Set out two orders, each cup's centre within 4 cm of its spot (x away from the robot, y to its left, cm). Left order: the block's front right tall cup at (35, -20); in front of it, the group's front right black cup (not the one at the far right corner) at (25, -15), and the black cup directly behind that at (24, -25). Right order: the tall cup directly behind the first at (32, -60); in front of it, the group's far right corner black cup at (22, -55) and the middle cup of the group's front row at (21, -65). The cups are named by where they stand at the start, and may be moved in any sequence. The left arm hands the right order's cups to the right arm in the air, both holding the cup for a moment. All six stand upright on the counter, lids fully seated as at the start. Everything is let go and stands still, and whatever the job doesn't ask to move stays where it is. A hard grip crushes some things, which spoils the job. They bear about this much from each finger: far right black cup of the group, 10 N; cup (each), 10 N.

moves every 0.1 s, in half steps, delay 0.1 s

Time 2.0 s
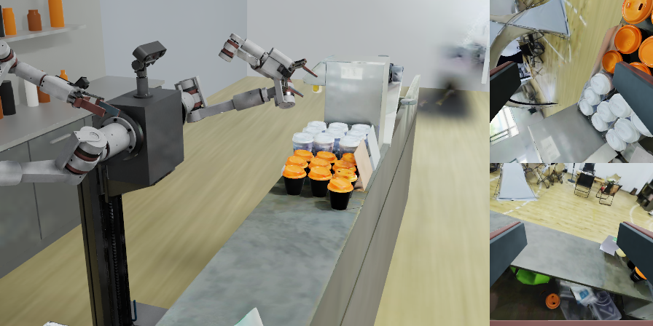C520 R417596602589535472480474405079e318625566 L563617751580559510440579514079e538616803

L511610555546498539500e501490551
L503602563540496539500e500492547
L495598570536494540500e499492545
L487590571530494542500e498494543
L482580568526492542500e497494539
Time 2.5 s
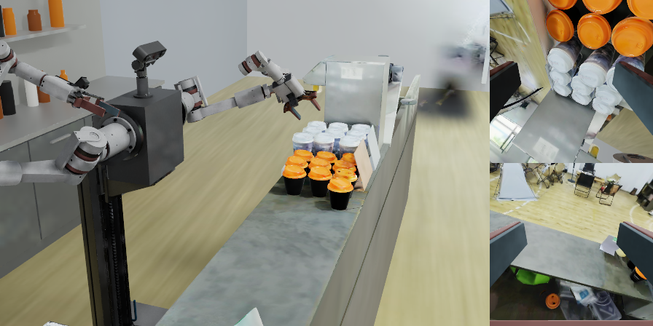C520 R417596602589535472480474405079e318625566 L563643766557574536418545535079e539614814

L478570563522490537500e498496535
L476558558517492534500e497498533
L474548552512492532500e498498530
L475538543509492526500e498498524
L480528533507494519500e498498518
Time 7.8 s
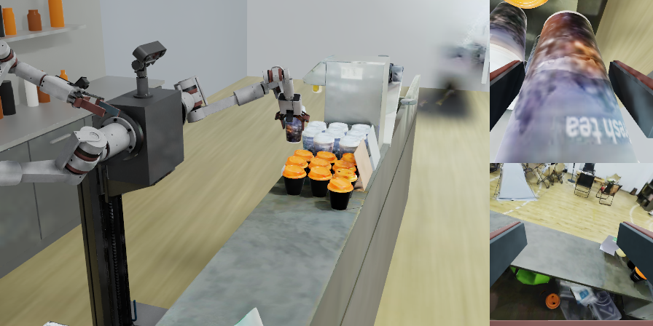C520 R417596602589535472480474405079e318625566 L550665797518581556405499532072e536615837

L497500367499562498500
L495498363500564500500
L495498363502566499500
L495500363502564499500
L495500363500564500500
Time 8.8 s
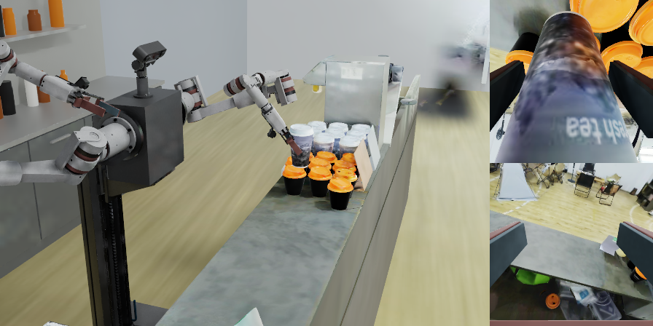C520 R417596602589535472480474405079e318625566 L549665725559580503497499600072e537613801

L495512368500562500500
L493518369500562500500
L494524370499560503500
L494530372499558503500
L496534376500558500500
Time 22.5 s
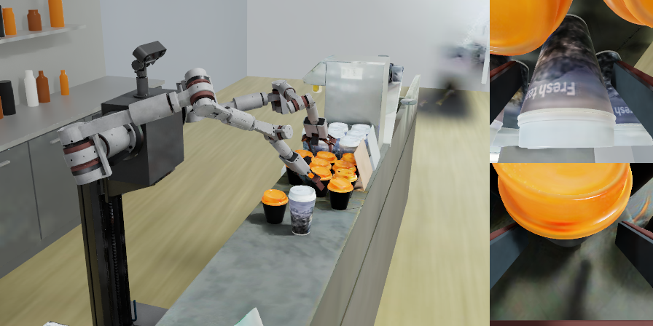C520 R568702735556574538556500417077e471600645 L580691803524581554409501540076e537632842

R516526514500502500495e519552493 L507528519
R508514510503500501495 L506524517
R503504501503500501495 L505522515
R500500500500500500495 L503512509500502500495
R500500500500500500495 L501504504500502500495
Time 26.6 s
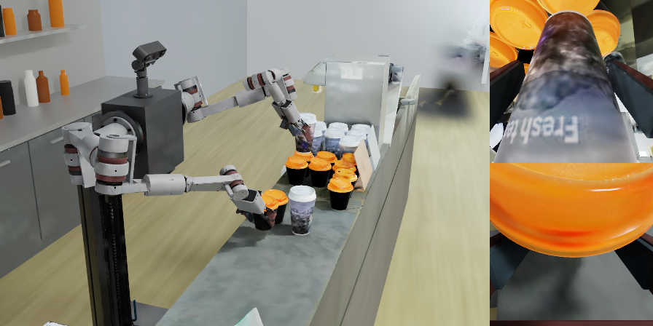C520 R515700655531574559589500454066e423622554 L556665768547581535441499581072e539615822

R498528501 L481498458500520500500
R500512500 L491498480500510500500
L499500496
L500500500
hold
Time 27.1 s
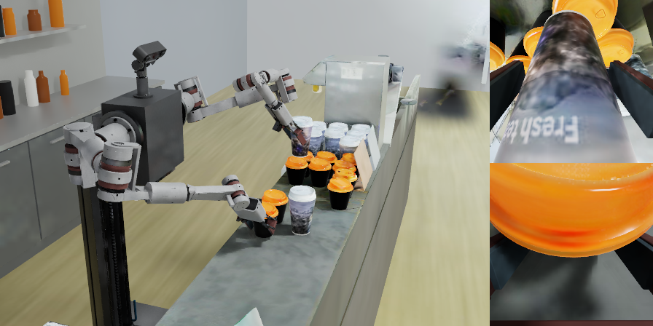C520 R515705655530574560590500456066e424626554 L552665760551581529452499588072e539614816

hold
R500500500500500500514 L493500486500506500500
R500500500500500500512 L485500471500514500500
R499500498500500500509 L471500438500532500500
L457500411500548500500
R495488491 L446500392500556500500
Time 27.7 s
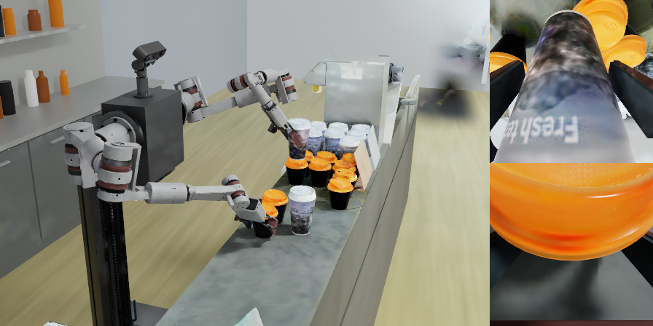C520 R515705655530574560590500456077e424626554 L548666750555581519468499595072e538614812

R489476483 L443500382500560500500e498510441
R486460467 L442500381499562498500e497516444
R483450457 L440504379500562500500
R476424439 L438502382500562500500
R467404425502498499500 L440500381500560500500
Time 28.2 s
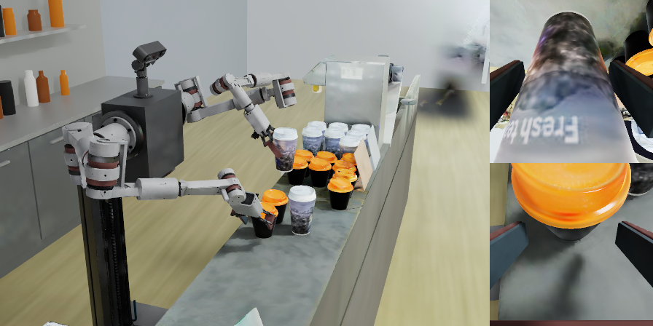C520 R511696647529575560590500456077e417623551 L533666718557581486526499597072e537615799

R472390421509486495500 L441502383500560500500
R473384420514476493500 L441502383500560500500
R482380426521464493500 L441502383500558500500
R486378431527454492500 L442500381498556501500e493532456
R490386438528454496500 L445502382499554503500e491532450
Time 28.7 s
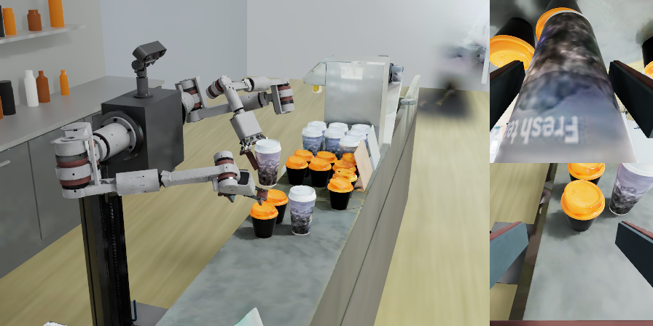C520 R502666627515565574598500480077e407621548 L517666686540581457574499567072e535619788

R492392441527456499500 L445504382501550502500
R497426461519470500500 L447502381500546500500
R501454478513482500500 L448502379500546500500
R499478492506490500500 L454502389501540502500
R504496499 L460500400501532502500
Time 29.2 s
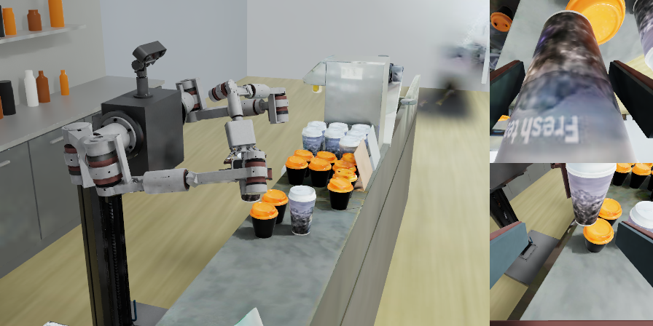C520 R500646616491551586600500510077e422622554 L503666654516581443597499526072e531624774

L472500427500522500500e474486456
Re501516497 L482502456500512500500e482482474
Re501516497 L493500481
L499500496
hold
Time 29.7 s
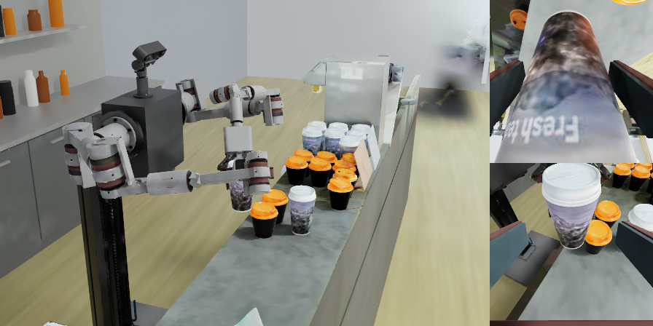C520 R501645616491550586599500510077e424623554 L498666640507581442599500511072e526623765

hold
hold
hold
hold
hold
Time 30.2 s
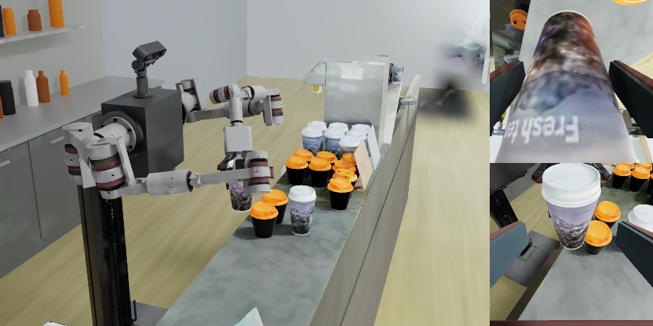C520 R501645616491550586599500511077e424624554 L498666640507581442599500511072e526623765

hold
R499514509
R497528516
R496554529
R494576543
R490574548
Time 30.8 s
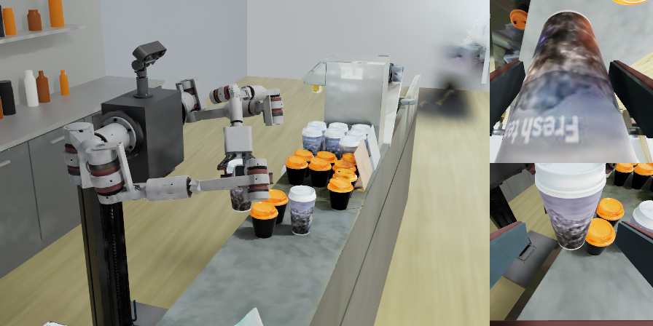C520 R500653622491550586599500511077e423627553 L498666640507581442599500511072e526623765

R491570552
R492550548
R492532543
R494526543e499524498
R494524543e500524500
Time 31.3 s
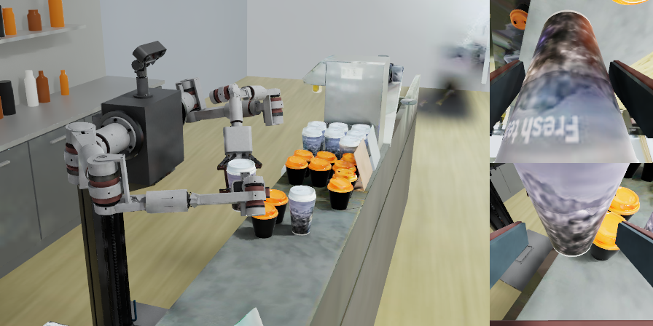C520 R499668634491550586599500511077e421633552 L498666640507581442599500511072e526623765

R494520536
R494518530
R497510516500500500495
R499504504500500500495
R500500500500500500495
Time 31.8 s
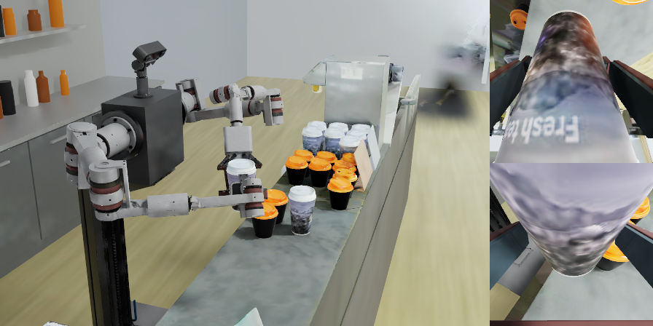C520 R498671641491550586599499511075e421636552 L498666640507581442599500511072e526623765

R500500500500500500495
R500500500500500500495
R500500500500500500495
R500500500500500500495
R500500500500500500495
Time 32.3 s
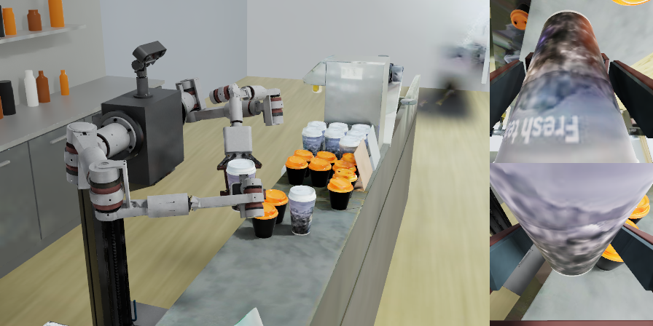C520 R498672641491550586599499511068e421636552 L498666640506581442599500511072e526623765

R500500500500500500495
R500500500500500500495
R500500500500500500508
hold
hold
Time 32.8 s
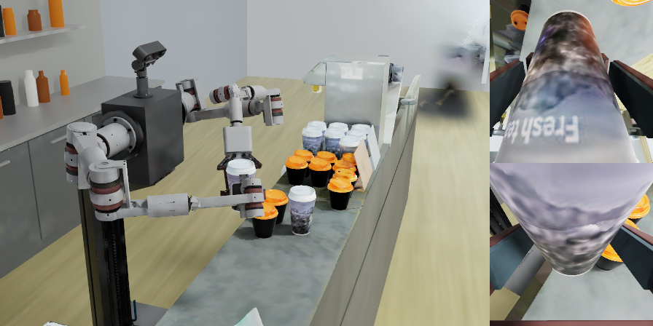C520 R498672641491550586599500511067e421636552 L497666640506581442599500511072e526623765

hold
L499500498500500500514
L500500500500500500506
L500498500500500500505
hold
R501500491 L499488509
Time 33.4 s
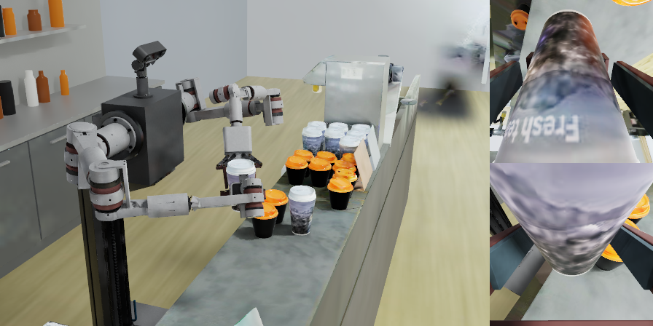C520 R498672641491550586599499511067e421636552 L497666640506581442599500511076e526622765

R503500484 L499474520
R504500469 L496456531e508456527
R505500456 L497442539e508446535
R511504424500506500500 L503422561497496499500
R516508397500510500500 L502408578497494499500
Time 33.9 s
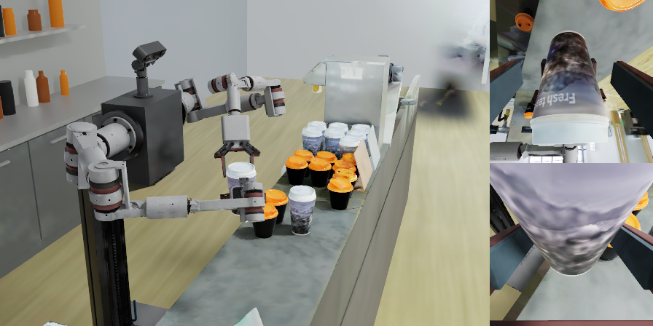C520 R498672633491550586599500511067e420636551 L496657648507581442599499511076e527615770

R525522380500526500500 L529444592493476498500
R532536376500538500500 L555488599489458498500
R530544370500544500500 L575528603490448495500
R529546373500546500500 L585548599489442493500
R528546371501546502500 L591558595493440492500
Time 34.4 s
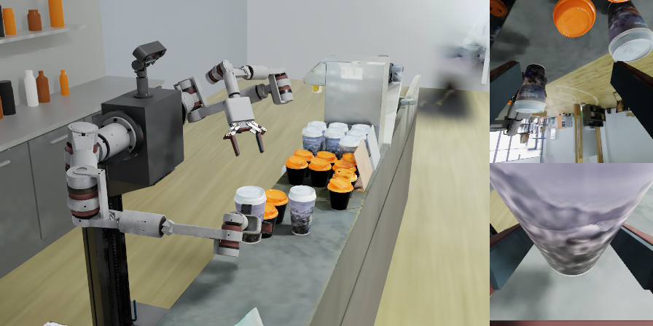C520 R506680602516550585598500481067e408638547 L508650673529576442590500544076e533609788

R529544375501544502500 L594560589494442496500
R526554384500540500500 L599560586496442495500
R522560396500536500500 L601558580498442494500
R512560434501524502500 L606560575499444496500
R502558471500510500500 L607562572499446498500e510544505
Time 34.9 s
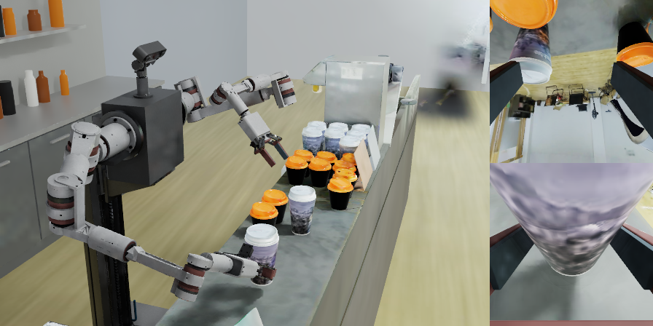C520 R513694572546550573585500447067e397642544 L535666696560571463552500585076e536613796

R501542491 L604556565500448500500e509546501
R499526498 L598556558501450502500
R500510500 L570538541500466500500
Re496514501 L544524527502480499500
Re496514501 L520512514502490499500
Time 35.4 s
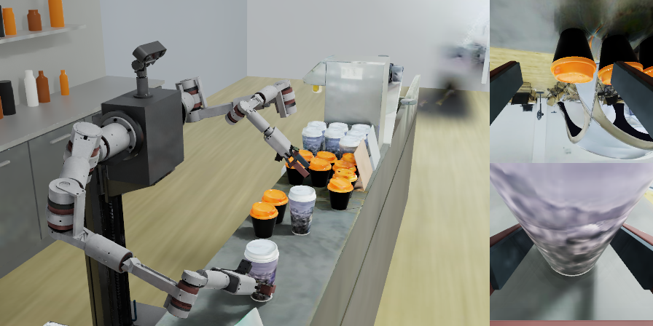C520 R514701569549550572583500444067e396645544 L559679710570570491513500599076e538622796

L505502502
hold
hold
hold
hold
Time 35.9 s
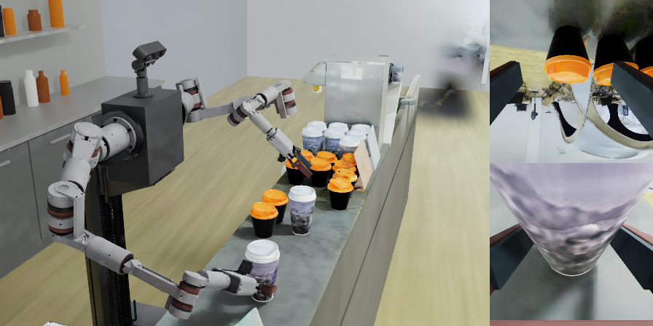C520 R514702569549550572583500444067e396647545 L560679711571570492511500599076e538623796

R500500500500500500514 L508510499
R500500500500500500511 L518520498
R500500500500500500509 L537542497
L554558497
R492494490 L558562501
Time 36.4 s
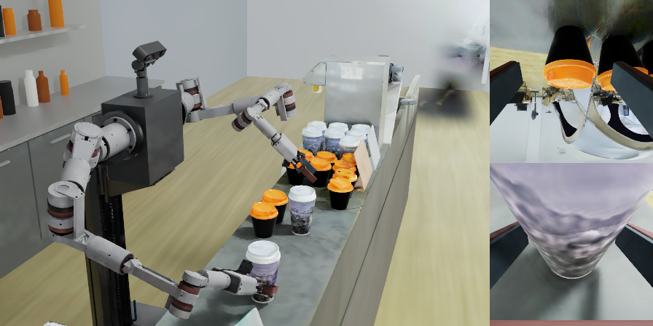C520 R514701569549550572583500444077e396646545 L565685710571570492511500599076e539626797

R487486481 L555560499
R480480469 L544548499
R475474460 L534538500
R464460441 L533534499
R454448425 L533534499
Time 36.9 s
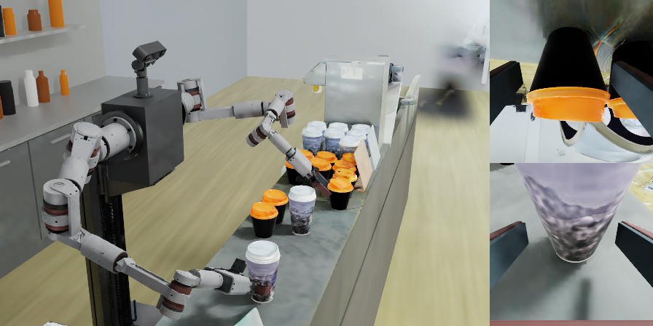C520 R508697562548549573583501445077e394645544 L577697709571570492511500599076e540633800

R453446421 L527530499
R454448425 L523524498
R468464448 L513514500500500500495
R484476467 L504504501500500500495
R493490486 L500500500500500500495
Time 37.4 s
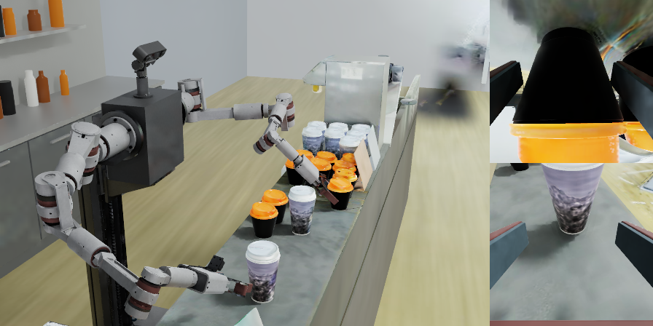C520 R497685545548550572583500444077e393640544 L583703708571570492511500599075e540637800

R499498496 L500500500500500500495
L500500500500500500495
L501500502500500500495
L500500500500500500495
L500500500500500500495
